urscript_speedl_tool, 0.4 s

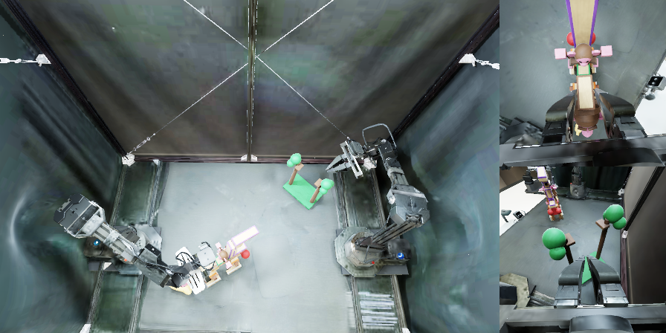R 334 1018 500, -87 42 -24, -27 1 96, 2. L -142 1070 139, 42 87 26, 52 0 -86, 30. Camera 1241, 1 89 45, 100 -2 0

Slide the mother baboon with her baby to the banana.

speedl(in_tool([-0.001, 0.000, 0.000, 0.00, 0.00, 0.00]), a=5) # right
rq_move(244) # right
speedl(in_tool([0.001, -0.002, 0.000, 0.00, 0.00, 0.00]), a=5) # left
rq_move(255) # left
